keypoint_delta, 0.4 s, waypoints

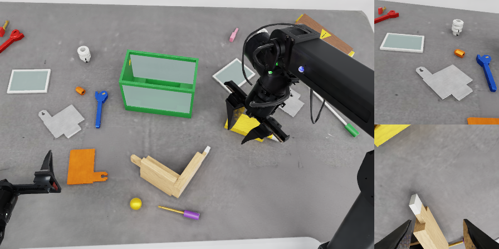R 143 603 297, -28 93 -24, 60 -3 -80, 40. L -297 586 222, 2 30 95, 99 -11 2, 113. Camera 704, 5 89 46, 100 -5 0

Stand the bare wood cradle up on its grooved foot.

R423495494497496463535499490
